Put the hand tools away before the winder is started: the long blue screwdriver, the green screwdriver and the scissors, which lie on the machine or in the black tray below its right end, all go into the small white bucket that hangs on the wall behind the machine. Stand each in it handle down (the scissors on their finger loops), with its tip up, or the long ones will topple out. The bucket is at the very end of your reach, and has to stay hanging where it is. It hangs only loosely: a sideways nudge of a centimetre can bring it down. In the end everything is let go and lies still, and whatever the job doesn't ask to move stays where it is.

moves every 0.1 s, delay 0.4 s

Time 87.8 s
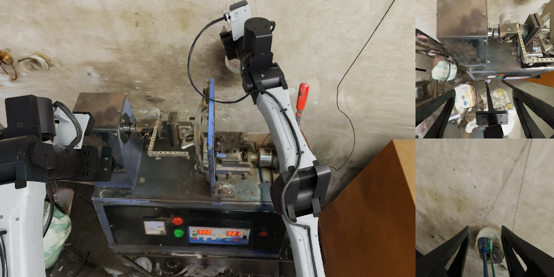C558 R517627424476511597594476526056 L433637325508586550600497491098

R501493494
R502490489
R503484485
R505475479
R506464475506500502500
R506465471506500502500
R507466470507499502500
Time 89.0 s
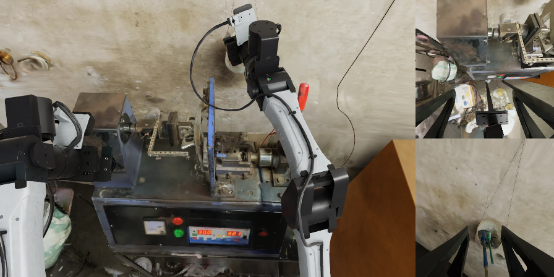C558 R519625415477515596594476526056 L433637325508586550600497491098

R511482462505499502500
R508483471505499502500
R506485475505499502500
R507489478505499501500
R507495478503499501500
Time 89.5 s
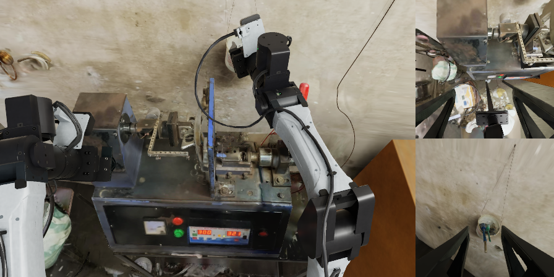C558 R522623401477515596594476526056 L433637325508586550600497491098

R507494480503499501500
R505490482503499501500
R504490484503499501500
R503491485503499501500
R503494486503499501500
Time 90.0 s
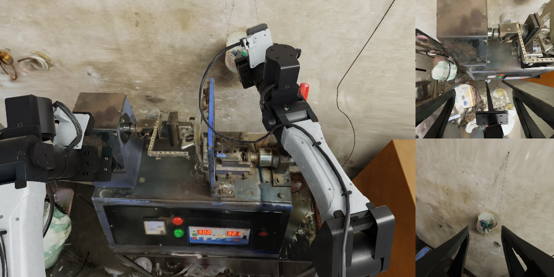C558 R525621393477514596594476525056 L433637325508586550600497491098

R503495486
R503494487
R503493489503499501500
R502492492503499501500
R502493493503499501500
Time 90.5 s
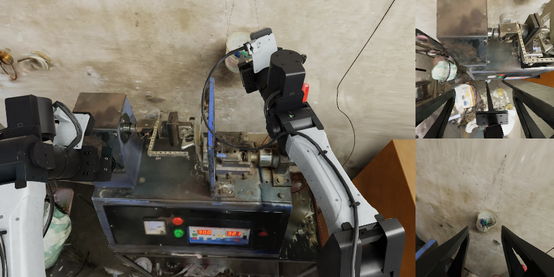C558 R526621388478513597594476525056 L433637325508586550600497491098

R501494494
R501494494
R501494494
R501494495
R500495497
